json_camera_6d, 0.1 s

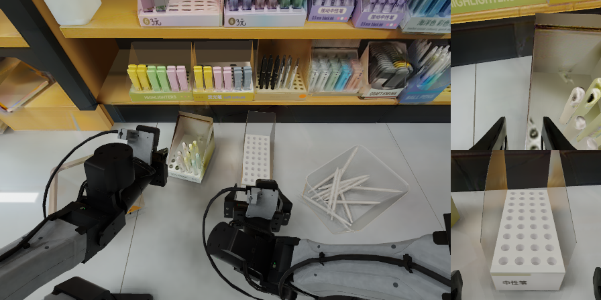R 75 99 539, 9 -61 78, 100 7 -6, 98. L -165 3 552, 17 -49 86, 98 16 -11, 27. Camera 581, 0 -56 -83
{"right": {"position": [0.075, 0.099, 0.539], "rotation": [0.016, -0.785, -0.619, 0.996, 0.070, -0.063], "gripper": 0.098}, "left": {"position": [-0.165, 0.003, 0.552], "rotation": [0.086, -0.858, -0.506, 0.981, 0.162, -0.107], "gripper": 0.027}}

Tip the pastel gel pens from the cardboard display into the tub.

{"right": {"position": [0.077, 0.091, 0.530], "rotation": [0.022, -0.769, -0.638, 0.993, 0.092, -0.076], "gripper": 0.098}, "left": {"position": [-0.161, -0.003, 0.552], "rotation": [0.066, -0.807, -0.587, 0.983, 0.155, -0.103], "gripper": 0.026}}
